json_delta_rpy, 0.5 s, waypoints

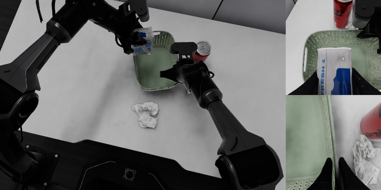R 418 -77 83, 36 14 -92, 29 -96 -3, 3. L 443 62 220, 22 -55 -80, -92 -38 1, 31. Camera 109 -31 847, 25 7 -97, 26 -96 0

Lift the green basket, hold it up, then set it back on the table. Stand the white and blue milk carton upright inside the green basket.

{"right": {"position": {"x": -0.2, "y": -0.7, "z": -7.2}, "rotation": {"roll": -0.3, "pitch": 0.1, "yaw": 0.5}, "grip": 0.00}, "left": {"position": {"x": 17.8, "y": -25.3, "z": -86.4}, "rotation": {"roll": 0.0, "pitch": 0.4, "yaw": -0.9}, "grip": 0.00}}
